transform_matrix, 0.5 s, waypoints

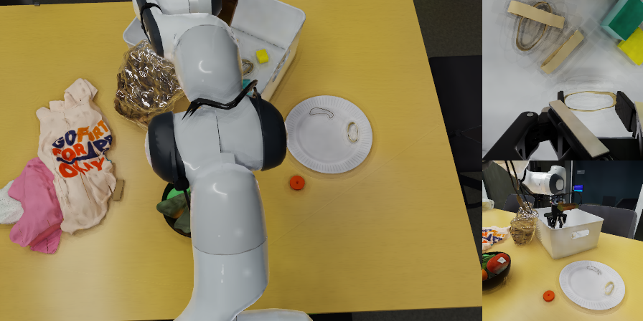R 759 9 45, -3 3 -100, -93 35 3, 56. Camera -2 -5 1014, 40 -5 -92, -14 -99 0
matrix: -0.355 -0.934 -0.026 0.759 -0.935 0.354 0.028 0.009 -0.017 0.035 -0.999 0.045; gripper: 0.056

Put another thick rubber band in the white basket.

matrix: -0.376 -0.927 -0.001 0.766 -0.927 0.376 0.005 0.003 -0.004 0.003 -1.000 0.032; gripper: 0.016
